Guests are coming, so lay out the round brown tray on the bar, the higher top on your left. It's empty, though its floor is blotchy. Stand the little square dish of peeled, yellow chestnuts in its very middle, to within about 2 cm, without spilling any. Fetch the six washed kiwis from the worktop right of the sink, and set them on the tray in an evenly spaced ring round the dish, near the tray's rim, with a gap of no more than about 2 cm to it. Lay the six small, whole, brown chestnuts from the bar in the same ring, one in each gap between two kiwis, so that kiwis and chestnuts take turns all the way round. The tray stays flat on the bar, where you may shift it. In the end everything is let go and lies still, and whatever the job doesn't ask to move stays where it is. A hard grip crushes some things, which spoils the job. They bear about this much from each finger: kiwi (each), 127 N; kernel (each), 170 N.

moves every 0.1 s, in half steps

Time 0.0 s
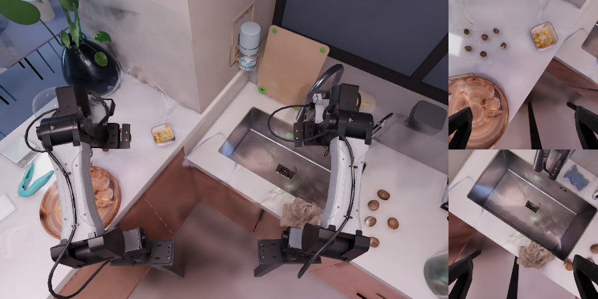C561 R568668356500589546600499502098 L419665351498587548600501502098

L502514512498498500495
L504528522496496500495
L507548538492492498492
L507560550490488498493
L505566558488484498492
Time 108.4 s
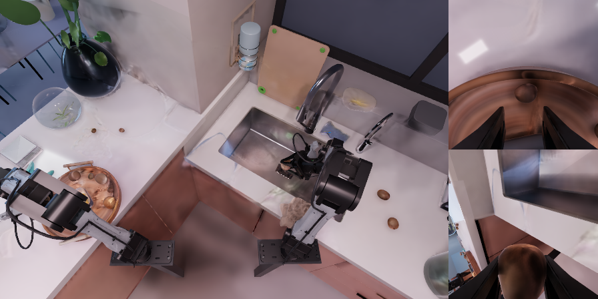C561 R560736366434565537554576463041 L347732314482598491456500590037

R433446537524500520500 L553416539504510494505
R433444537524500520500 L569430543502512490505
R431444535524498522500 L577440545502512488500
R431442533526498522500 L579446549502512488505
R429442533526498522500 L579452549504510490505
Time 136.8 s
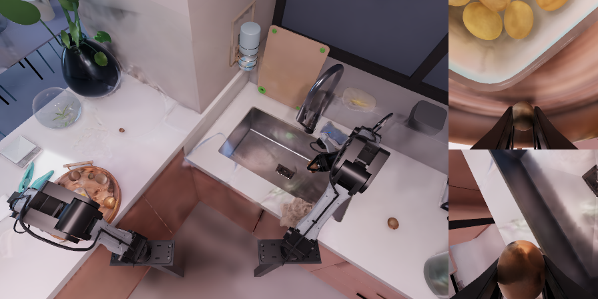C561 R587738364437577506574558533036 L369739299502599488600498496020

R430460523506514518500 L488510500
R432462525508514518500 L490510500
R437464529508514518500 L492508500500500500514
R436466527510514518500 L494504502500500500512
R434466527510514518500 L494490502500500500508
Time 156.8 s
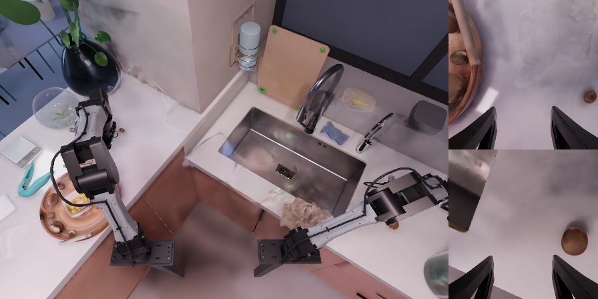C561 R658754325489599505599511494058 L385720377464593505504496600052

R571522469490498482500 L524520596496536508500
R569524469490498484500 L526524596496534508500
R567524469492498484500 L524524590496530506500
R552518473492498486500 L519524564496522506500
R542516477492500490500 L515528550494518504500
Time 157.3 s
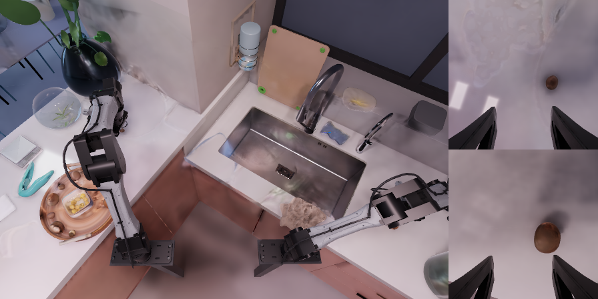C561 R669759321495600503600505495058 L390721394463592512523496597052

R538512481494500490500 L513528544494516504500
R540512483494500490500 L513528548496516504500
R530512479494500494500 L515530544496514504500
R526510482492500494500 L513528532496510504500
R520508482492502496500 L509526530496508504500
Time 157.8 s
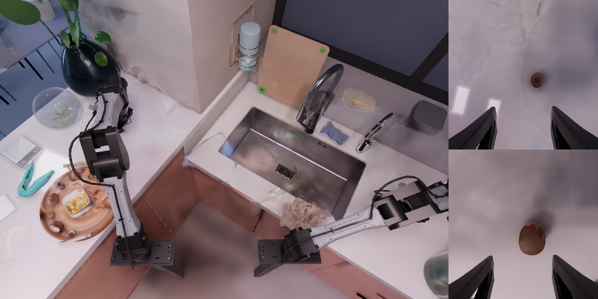C561 R674760320498600503600502496058 L393723400463592514530498595052

R516508482492502496500 L506526526498508504500
R516508482494502498500 L507528528498508502500
R516510482494502498500 L507530530498508502500
R518510480494502498500 L509530532498508502500
R514508482494502498500 L509530530498508502500
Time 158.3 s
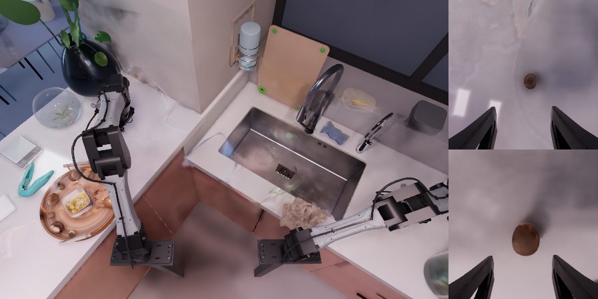C561 R676761320499600503600501496058 L393724403463592514533499594052

R510506484494502498500 L508526524498506502500
R506504486494502498500 L506522520
R506504486494502498500 L504522516
R506504486494502498500 L504522514
R506504486494502498500 L504522514
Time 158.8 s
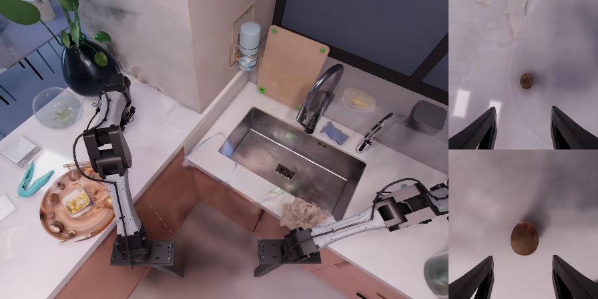C561 R677762319499600502600502496058 L394725404463592515534499594052

R506504488494502498500 L504524514
R506502492 L504520512
R504502496 L502512508
L500500506
L496494506
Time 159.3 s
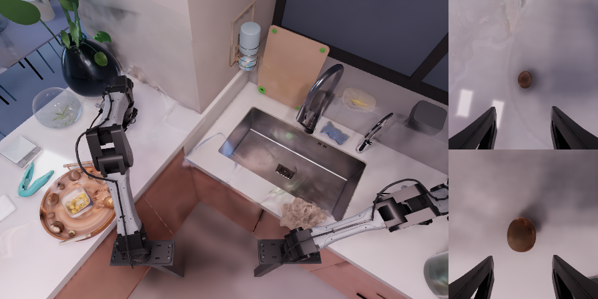C561 R678762318499600500600501495058 L394728405463592513535501594052

L496496506
L498498504
hold
hold
hold
R500514500500500500505 L494514502
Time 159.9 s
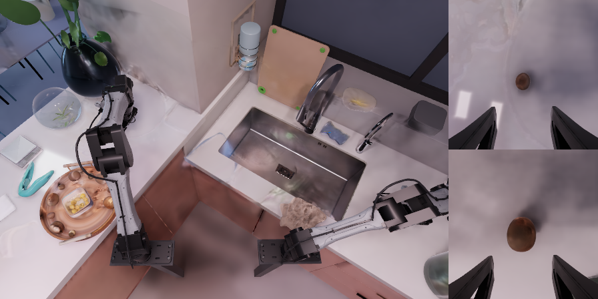C561 R678762318499600499600501495059 L394728406462592514535500594052

R498528500500500500505 L488526504
R498544502 L482544504
R498554500 L480554504
R498548502 L480552498
R500542502 L480550494
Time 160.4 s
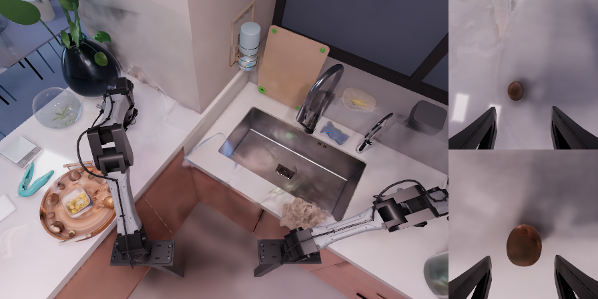C561 R677769317498600499600502495062 L392733408462591516536499593052

R504532502 L482544492
R502528502 L486540494
R500524502 L490534492
R498522502 L492532490
R500522502 L490532488
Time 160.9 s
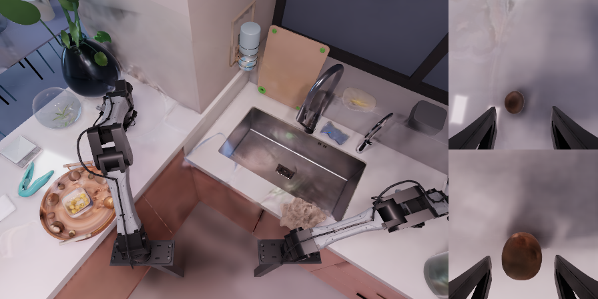C561 R677773318499600499600501495062 L391736409461591517536498593052

R498524502 L490534488
R498526502 L490538486494498496500
R498524502 L490538486494500496500
R498518502 L494532486494500496500
R498512502 L496526486494500496500
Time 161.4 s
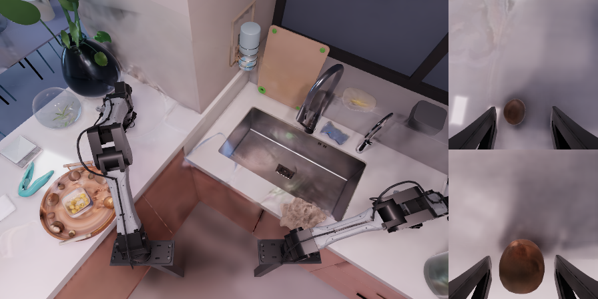C561 R677775318499600499600501495062 L389739409461591516536499593052

R498510502500500498495 L496522486496498496495
R496510500500500500495 L498522486496498496495
R498506500500500500492 L498520486496498496492
R502502502500500498492 L498520486494498496492
R502500502500500498492 L498516488496500496492
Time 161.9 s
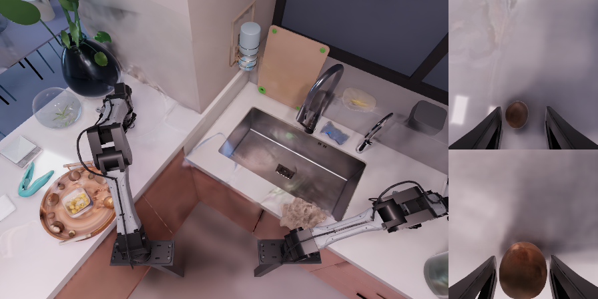C561 R677777318500600499600500495051 L389741409461591515536500593041

R500500500500500500492 L500512490496500496492
R500498498500500500492 L504508494498500498492
R500498500500500500492 L504500500500500498492
R500498500500500500492 L504500500500500498492
R500498500500500500492 L504500500500500500492
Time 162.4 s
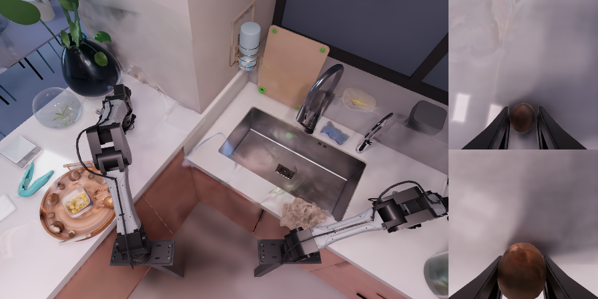C561 R677777318500600499600500495038 L388742408462592514536500593028

R500498500500500500492 L504498500500500500492
R500498500500500500495 L502498500500500500492
R500498500500500500495 L502498500500500500492
R500498500500500500506 L502500500500500500492
L502500500500500500495
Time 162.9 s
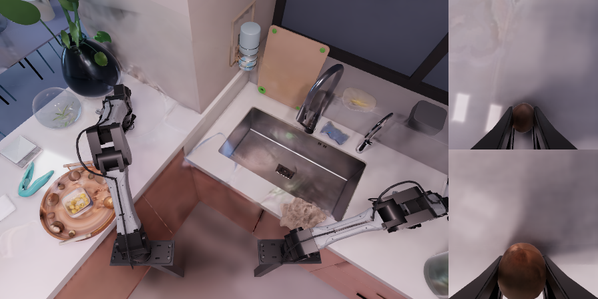C561 R677777318500600499600500495037 L388742408462592514536500593020

L500498500500500500495
L500498500500500500506
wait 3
R498486500 L506486498
R498476500 L510472498
R496458498 L518450492
R494438498 L526428488
R482406502502500502500 L535398461500502496500
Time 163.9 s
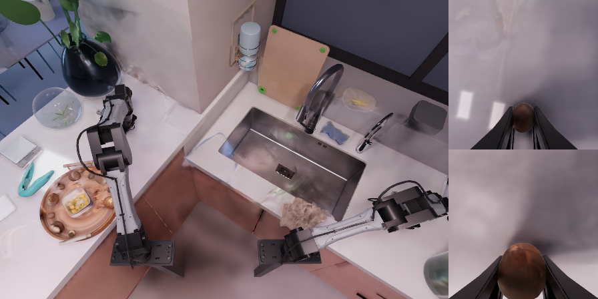C561 R675776317497600499600503495037 L390741405463592511536503593020

R480376510504500502500 L539370445502502492500
R472374519504502502500 L531374427504502490500
R464390525506502504500 L520396418504502488500
R449414529506502510500 L514432414500504488500
R437436535506502514500 L508458412496506486500
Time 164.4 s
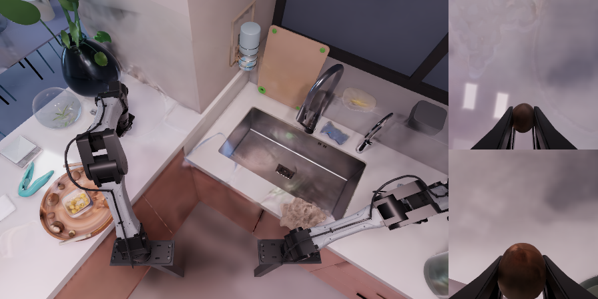C561 R670759319495600499600505494037 L396724391470595511538502592020

R431442537508502514500 L498468414496506486500
R431442539508502512500 L494468414498508486500
R433442541510502512500 L494468416500508486500
R437444545510504510500 L496468416502510486500
R435450545510504512500 L496472418502510486500
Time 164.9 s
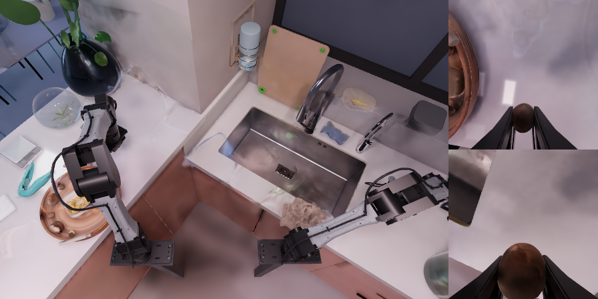C561 R656753324485599501599515493037 L395723372479598505540504591020

R431454545510504512500 L496474418502510484500
R429456545510504514500 L495476420502512484500
R431458543512506514500 L496480418500512484500
R431458545512506514500 L498480414498512484500
R429458545512506514500 L500482412498512484500
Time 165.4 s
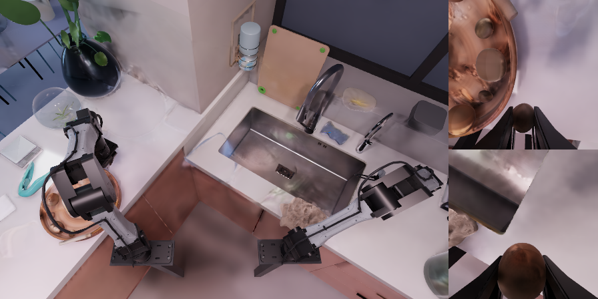C561 R643750331477597504597524492037 L393722355490599502543503590020

R429458545512506514500 L500482412498512484500
R427458545512506516500 L500482410498514486500
R427458545512506516500 L502484410498514486500
R427460543512506518500 L502486412498514486500
R425460545510506518500 L502490410498514484500
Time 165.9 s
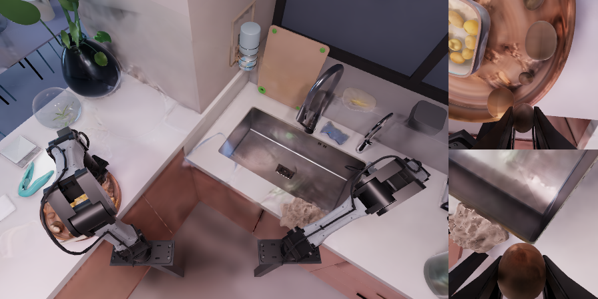C561 R630747337468594508594533491037 L391721337499600498546502589020

R423460545512506520500 L502492410498514486500
R423460543512506520500 L506496410498514486500
R421458543512508520500 L508506414498514486500
R421458545512508520500 L508518418500514488500
R423458545512508520500 L509524424500514488500
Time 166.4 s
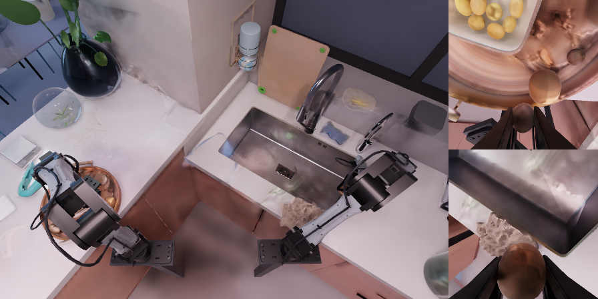C561 R617745344458590511590543490037 L391725318509599494549501587020

R421458545512508522500 L507542444502512494500
R419458545512508524500 L503556466506512498500
R425460541512508522500 L502560480506510502500
R425458543512508522500 L494552494508508506500
R425458543512508522500 L488546504508504508500
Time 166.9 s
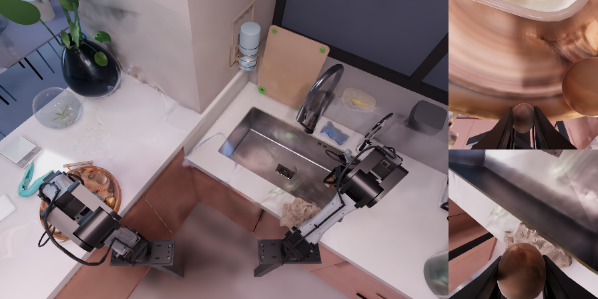C561 R603742351449584515584553489037 L394736310513599492552500585020

R425458545514508522500 L488540506506504506500
R423458545514508522500 L490534506506502504500
R425460547514508522500 L490520506506502504500
R429460549516508522500 L492508506506500504500
R429460551516508522500 L494502506
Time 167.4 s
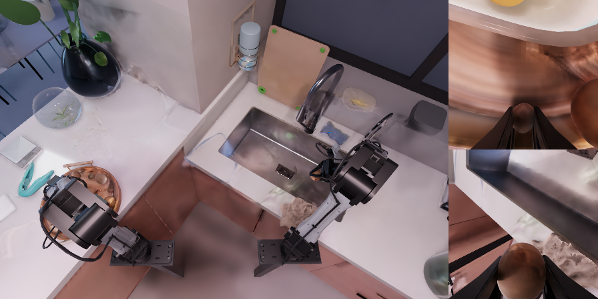C561 R589739356439577518576564488037 L393741310511599493553500585020

R429460549516510522500 L496500504
R427460549516510522500
R427458549518510522500
R429458547518510522500 L502498500502500500514
R429458545518510522500 L502498500502500500512
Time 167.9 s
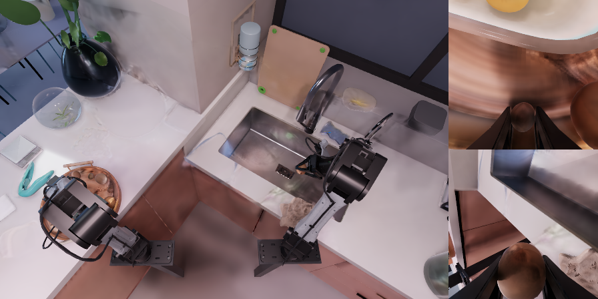C561 R575736362431569522568572488037 L393741310511599494553499585027

R427458543518510524500 L500488502500500500507
R427458543518508524500 L498476502
R427458543518508524500 L494460504
R427456541520508524500 L490444506
R423454539520510524500 L494422518
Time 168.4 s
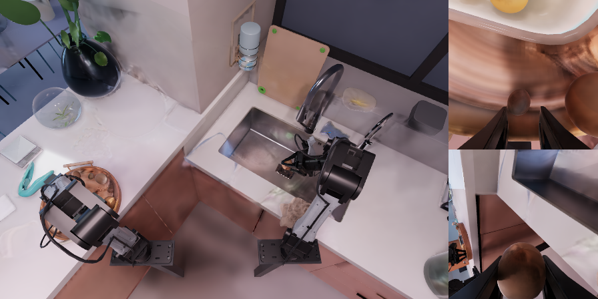C561 R560734366424560526559580488037 L392737311511599494553499585031

R419452537520510526500 L506410524500500498500
R427454537520510524500 L516414524
R429454537522508524500 L537426535496496492508
R429454537522508524500 L553436543494494490508
R429452535522508524500 L557442547494492490505
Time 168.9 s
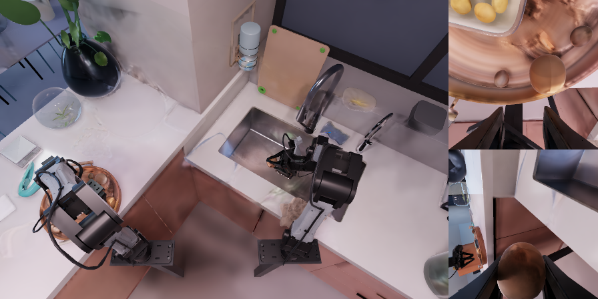C561 R545732367419551531549586488037 L395724319512599494556498583039

R429450535522506524500 L559452551496490490500
R431448535524506524500 L561462553494488490500
R429448533524506526500 L565472557494488490508
R427446531524506526500 L563478561494486490508
R427442531526504524500 L563482561494484490508
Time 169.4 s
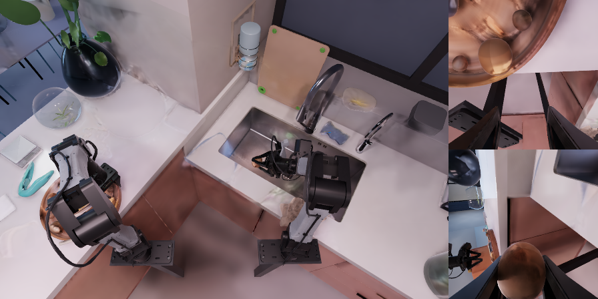C561 R532731367416542535540591486037 L405719329516598493556496583046

R427436535528504523500 L561484563494484490500
R427432535530504521500 L563486563494486490507
R429434535530504521500 L563486565494486490505
R429438533530506519500 L563486563492486490507
R429446531528508519500 L563484563492486490500
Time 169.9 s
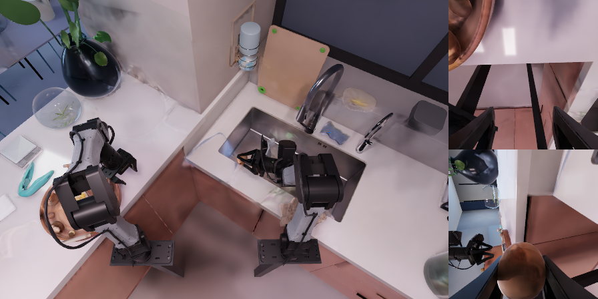C561 R515727368412529537528596490037 L418718344523597492554495584057

R428450527526508520500 L563486563492486490506
R430446527526510520500 L565486561492488490500
R430444527526510520500 L565486561492488490506
R430442525526510520500 L565486561492488490505
R428444525526510520500 L565486559492488490507
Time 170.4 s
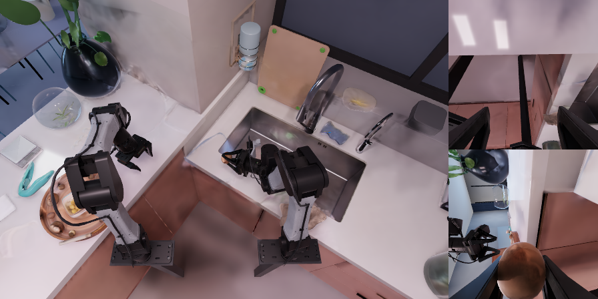C561 R500726368411522540520598491037 L430716357528596491552493585066

R428444527526510520500 L565486559492488490505
R429440531528510519500 L567488557492490490506
R427436533528510521500 L567488557492490490500
R429436535526510522500 L569490555490490490507
R427440533526510522500 L571490555490490490505
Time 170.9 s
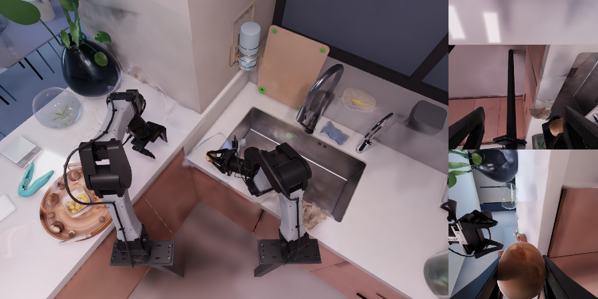C561 R485724370410514541513599494037 L442715371534594491549490586076

R429442535524510522500 L573492551490490490507
R429444537524510522500 L575494547490492492500
R433448541522508518500 L579498541490492492500
R441450543520508516500 L577502533490492492500
R459452535518506512500 L558502517490492494500
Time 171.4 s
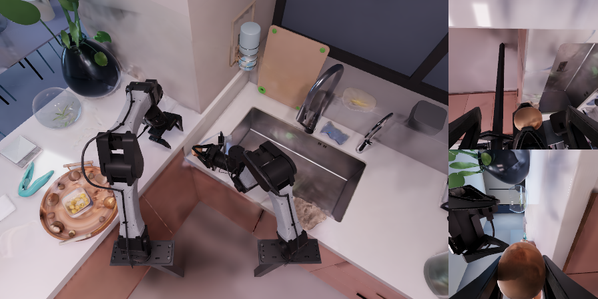C561 R472721375410507544507600499037 L455715381538592491548489587081

R470462527514506510500 L550508499490492496500
R476470520512504508500 L544510489490492498500
R474474518512504508500 L546514485492494498500
R476472516512502508500 L544516485492494498500
R482470512512502508500 L532508491496494498500
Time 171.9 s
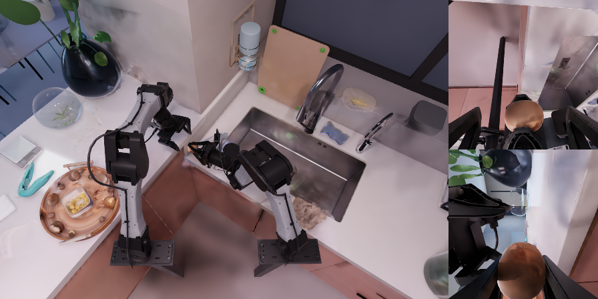C561 R468721377411507546507600499037 L463718380539591487547492588081

R484468512514502508500 L524500496
R484468512514502508500 L522500496
R482468512514500508500 L524498492
R482468510514500508500 L526494492
R482466510514500508500 L528490491500498500500
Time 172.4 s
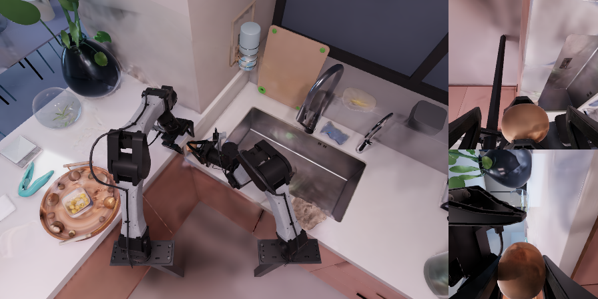C561 R467721379411507546507600499037 L465722378540591486546494589081

R482468508514500508500 L524486492
R484468508514500508500 L520484494
R488468508514502508500 L514484496
R490468506514502508500 L510482496
R490466506514502508500 L510480496
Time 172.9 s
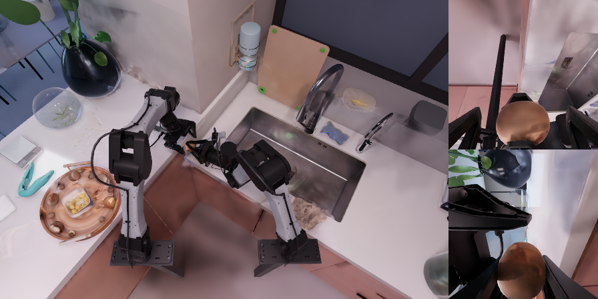C561 R466721379411507546507600499037 L467722378539591486546494589081

R490466506514500508500 L510480496
R492468506514500508500 L510480496
R496472504512500506500 L508482496
R498482502510500504500 L504488496
R498490500506500502500 L502496498
